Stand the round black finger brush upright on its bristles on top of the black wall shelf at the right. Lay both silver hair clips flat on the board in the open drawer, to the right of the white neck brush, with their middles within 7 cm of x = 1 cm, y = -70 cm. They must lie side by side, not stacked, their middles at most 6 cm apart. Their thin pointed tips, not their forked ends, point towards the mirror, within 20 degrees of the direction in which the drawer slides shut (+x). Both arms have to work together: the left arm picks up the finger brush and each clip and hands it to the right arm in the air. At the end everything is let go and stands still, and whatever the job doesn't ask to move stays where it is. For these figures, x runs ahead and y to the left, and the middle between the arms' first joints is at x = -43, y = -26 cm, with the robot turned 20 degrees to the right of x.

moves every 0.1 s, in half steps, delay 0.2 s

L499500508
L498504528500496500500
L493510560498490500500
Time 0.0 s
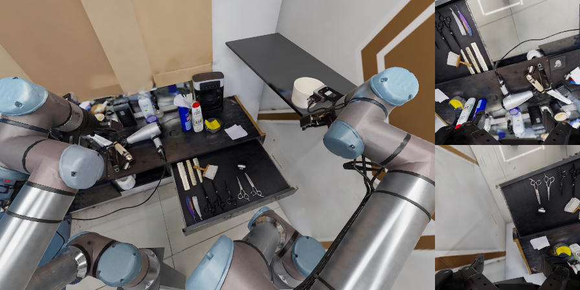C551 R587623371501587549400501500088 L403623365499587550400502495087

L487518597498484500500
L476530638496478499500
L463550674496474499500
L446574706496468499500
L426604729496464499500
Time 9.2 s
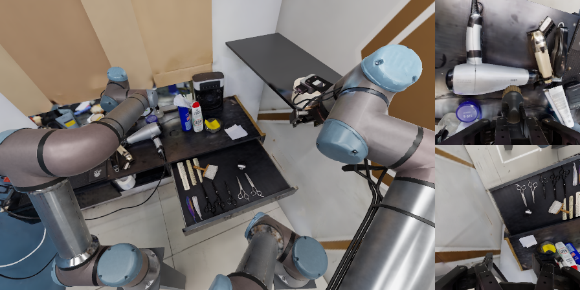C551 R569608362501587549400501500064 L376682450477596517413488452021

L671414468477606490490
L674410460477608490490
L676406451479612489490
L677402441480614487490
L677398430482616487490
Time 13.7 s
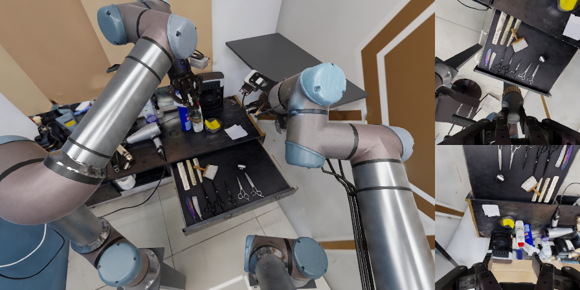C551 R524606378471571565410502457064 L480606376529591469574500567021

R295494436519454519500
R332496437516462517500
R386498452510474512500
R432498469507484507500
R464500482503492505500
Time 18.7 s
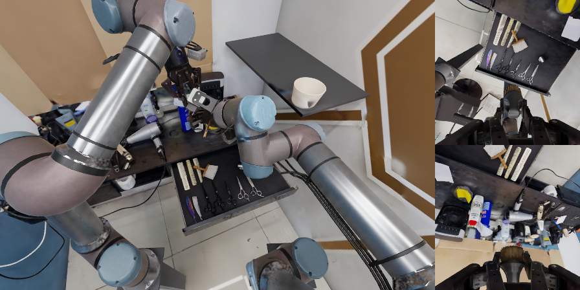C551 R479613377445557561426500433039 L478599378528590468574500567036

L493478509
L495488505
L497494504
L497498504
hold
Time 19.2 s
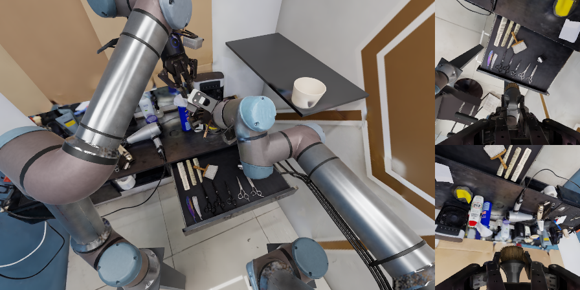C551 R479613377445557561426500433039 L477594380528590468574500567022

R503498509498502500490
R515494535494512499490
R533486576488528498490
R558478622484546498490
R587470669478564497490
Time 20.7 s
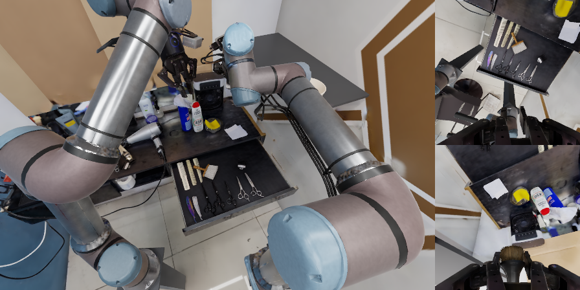C551 R515605433504571570400496509039 L476594380528591468574500567022

R684472642508592487490
R700470643512598486490
R706468635517598482490
R694470617519590481490
R671472596519578481490
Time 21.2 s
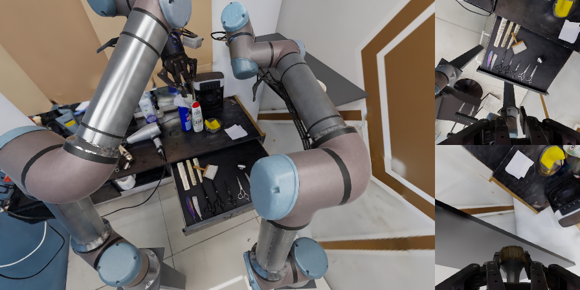C551 R542601456539569561416500554039 L476594380528591468574500567022

R640476573517564482490
R603482551514546486490
R566488531509530491490
R538492516505516495490
R519496507503508496490
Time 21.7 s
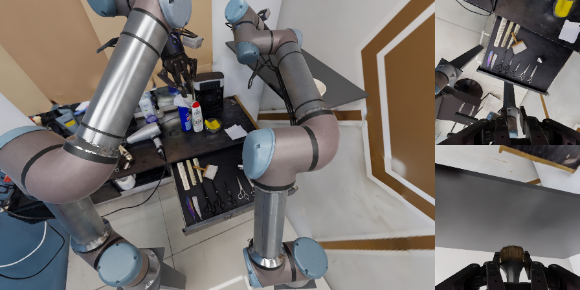C551 R566597470566560546442501582039 L476594380528591468574500567022

R510498504
R504498501
hold
R502518502
R501566504
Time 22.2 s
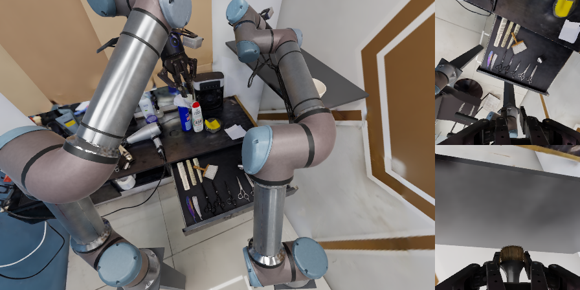C551 R569597471569558543447500585039 L476594380528590468574500567022

R500612502
R500624498
R501596494
R499564494
R499534494
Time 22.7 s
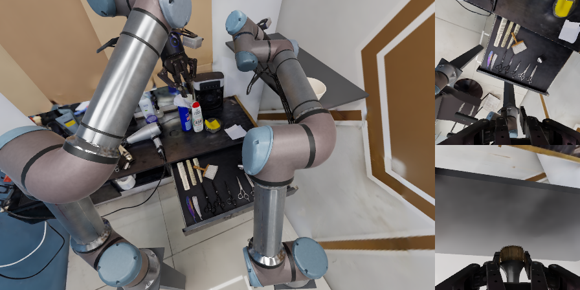C551 R569608472570557543447501585039 L476594380528591468574500567022

R499514496
R499504496
hold
R498498498
R500496498
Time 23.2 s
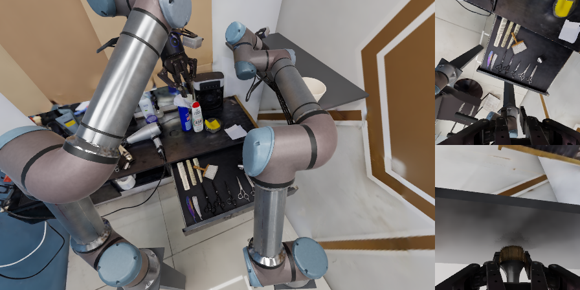C551 R569614471570557543447501585039 L476594380528591468574500567022

hold
R500500500
R500504500
R500506500
R500508500
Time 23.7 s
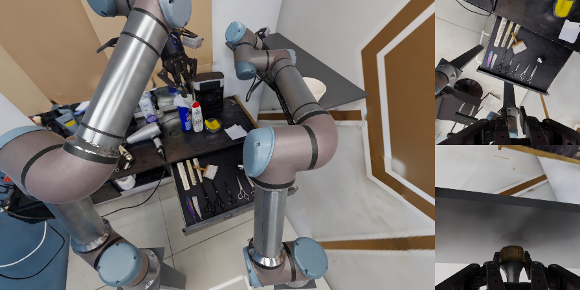C551 R569614471569557543447500585039 L476594380528590468574500567022

R500508500
R500508502
R500508502
R500510502
R500510502
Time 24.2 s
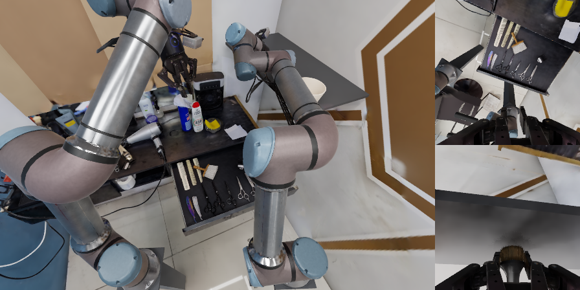C551 R569615471569557543447500585039 L476594380528590468574500567022

R500512500
R500512500
R500510500
R500510500
R500508500
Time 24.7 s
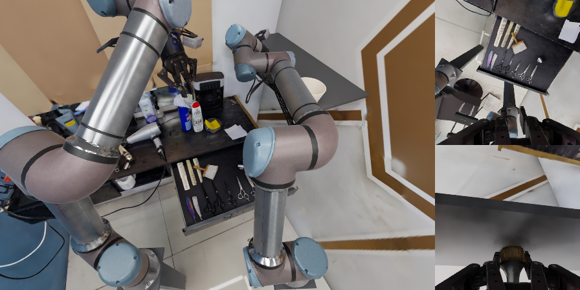C551 R569616471569557543447500585039 L476594380528590468574500567022

R500508502
R500508502
R500510502
R500510502
R500512500
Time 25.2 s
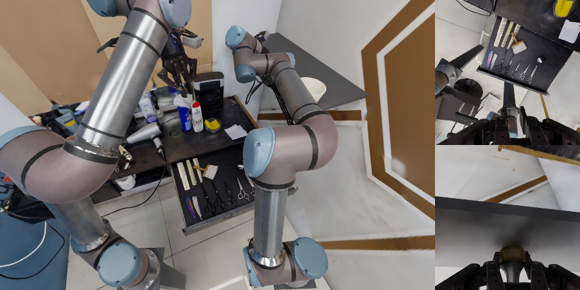C551 R569617471569557544447500585039 L476594380528590468574500567022

R500512500
R500512500
R500500500
hold
R500498500
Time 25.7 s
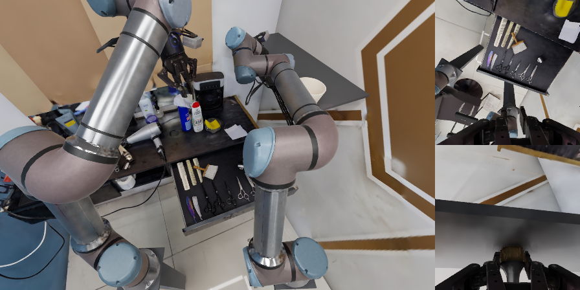C551 R569618471569557544447500585039 L476594380528590468574500567022

R500496502
R500496502
R500496502502500500519
R500498502500500500519
R500500502500500500519
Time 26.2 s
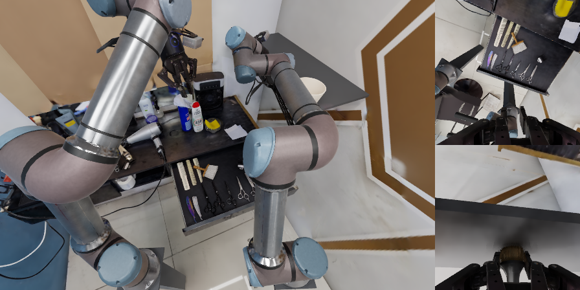C551 R569617471569557544447500585039 L476594380528590468574500567022

R500500502500500500519
R498500502500500500516
R498500500
R472472484
R448444470
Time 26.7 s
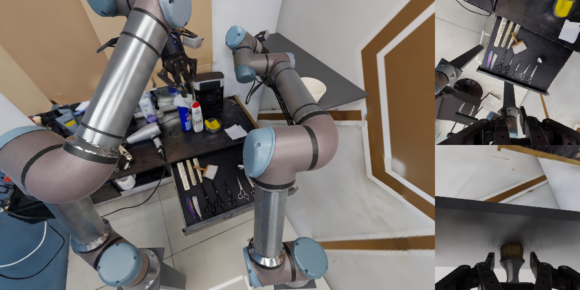C551 R569617471569557544447500585058 L476594380528591468574500567022

R426416454
R412392444
R405378437
R403376434
R420394443502500500468
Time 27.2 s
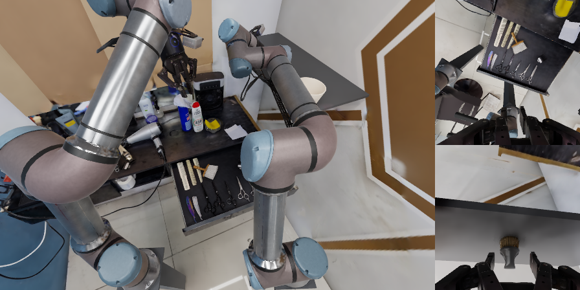C551 R561609467569558543447500585058 L476594380528591468574500567022

R438416454502500500468
R459442467502500500468
R475462478
R486476486500500500482
R493486493
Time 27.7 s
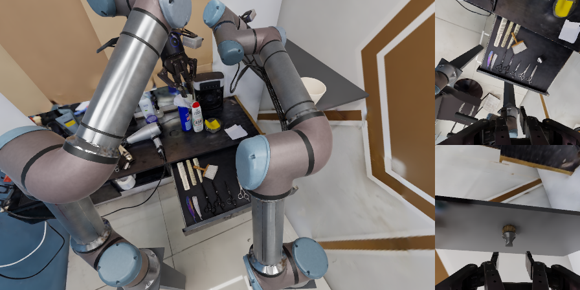C551 R550595460569557544447500585037 L476594380528591468574500567022

R497490495
R498494498
hold
hold
hold
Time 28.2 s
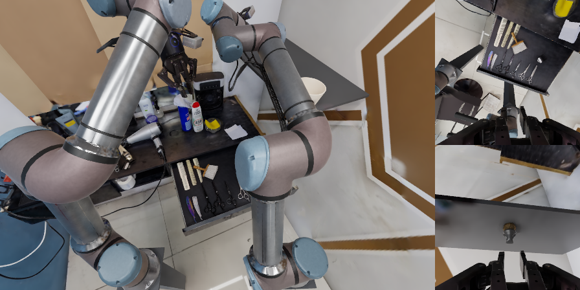C551 R548592458569557544447500585026 L476594380528591468574500567022

hold
L497504506500498500500
L488514524502490500500
L474530553502480500500
L450550589502468502500
L420572623502454502500
L386596656502440502500
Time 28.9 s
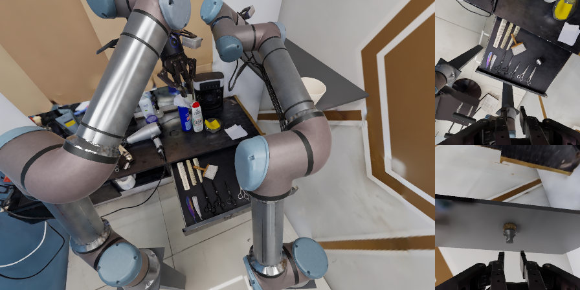C551 R548592458569557544447500585026 L475595383529591470572500569022

L348622683502426502500
L372600646502440502500
L336616655502432502500
L297634659502422502500
L329612625500436500500
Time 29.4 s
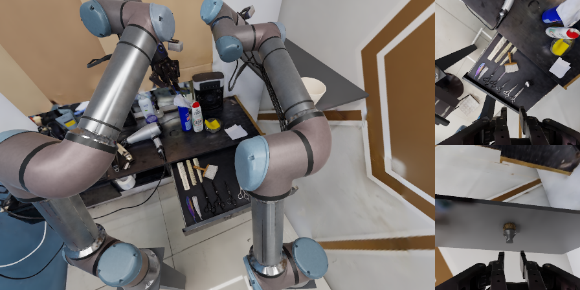C551 R548592458569557544447500585026 L459608405536591481549499587022

L279634629500424500500
L330602591500444500500
L277628595500430500500
L325600568500446500500
L263630568500428498500
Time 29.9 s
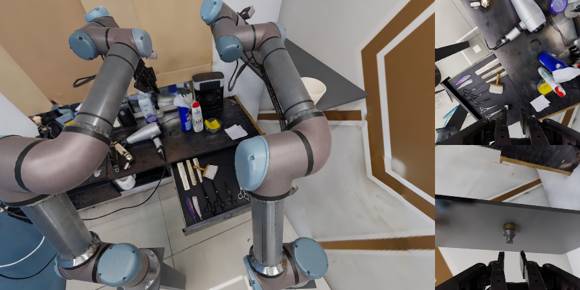C551 R548592458569557544447500585026 L431626424540592495515499599022

L313602546500444500500
L247632539500428498500
L304604524500444498500
L240634508502426498500
L298606499500444498500
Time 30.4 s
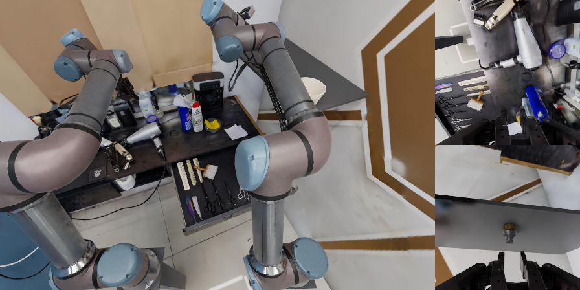C551 R548592458569557544447500585026 L400642434539592509482498598022

L237634475502426498500
L296604474500444498500
L240632443503428496500
L300602448501444496500
L253628413503428496500
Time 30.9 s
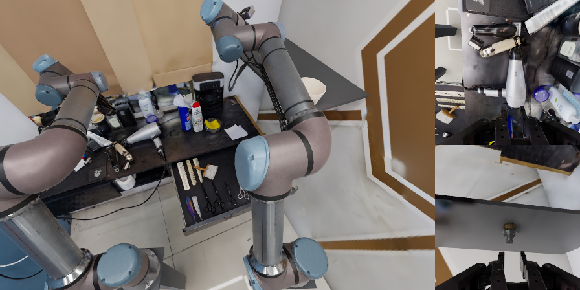C551 R548592458569557544447500585026 L366659434535591522451497587022

L311600426503444496500
L270622389503430496500
L326594410503448496500
L292614370503434496500
L342588394503450496500
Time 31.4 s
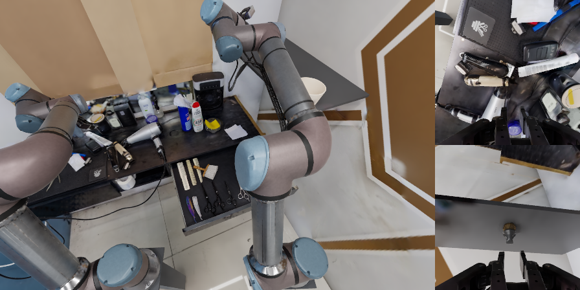C551 R548592458569557544447500585026 L333676423527590534425497566022

L316606358505438497500
L305616324505430495500
L343594352505442497500
L340600329505438495500
L352598319505438495500
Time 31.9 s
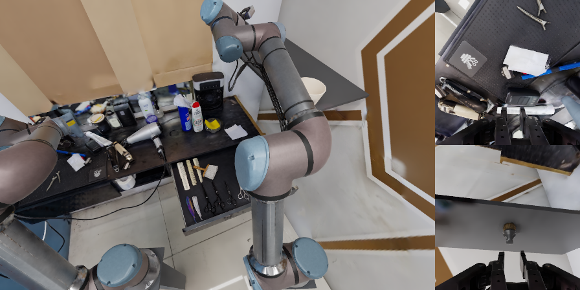C551 R548592458569557544447500585026 L305691404516589543408498540022

L360596310505438495500
L377588315505442495500
L404574339505450497500
L432556378505462497500
L458538419502476498500
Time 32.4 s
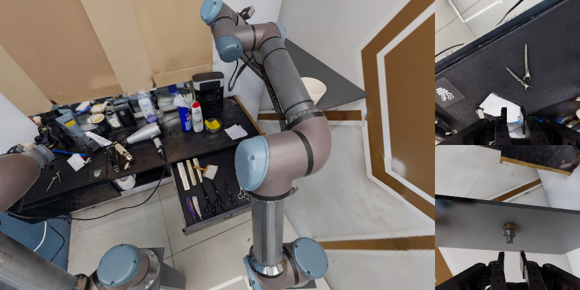C551 R548592458569557544447500585026 L283705378504587548400499509022

L477524452502486498500
L488514474500492500500
L494508487
L497506493
L499506496
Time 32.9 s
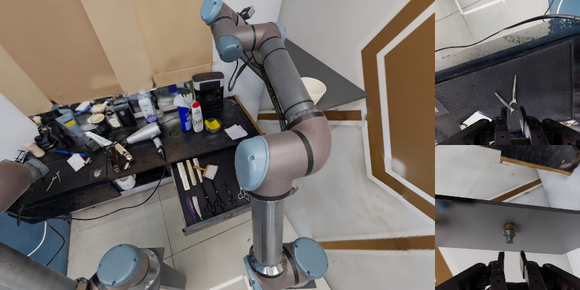C551 R548592458569557544447500585026 L276710366498587550400500496022

L501504496
L500504498
hold
hold
hold
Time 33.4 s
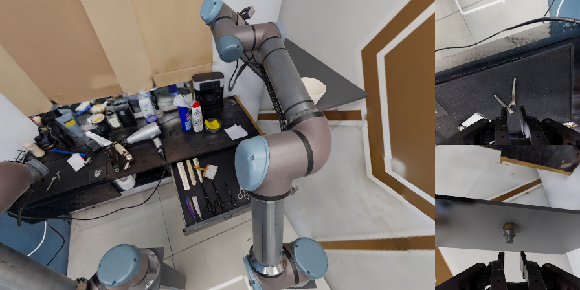C551 R548592458569557544447500585026 L276710365497587550400500495022

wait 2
L495530503500504500500
L489588508500510500500
L486616510500512500500
L489602508502512500500
L493572505502508500500
L495540503
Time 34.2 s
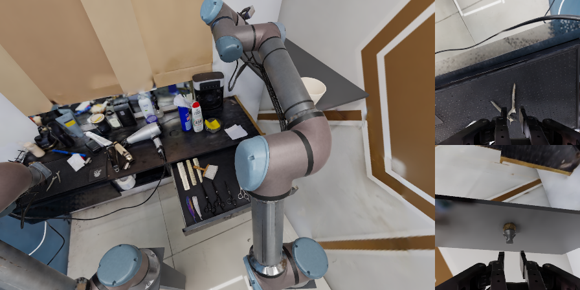C551 R548592458569557544447500585026 L275718366499587549400500498022

L498518502
L498508502
hold
hold
hold
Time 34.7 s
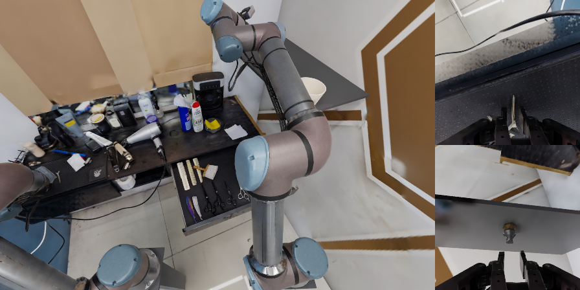C551 R548592458569557544447500585026 L274726366500587550400500501022

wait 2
L500500500
L500502500
L500504500
L502506500
L502508500
L502508500
L502510498
L502510498
L502512498
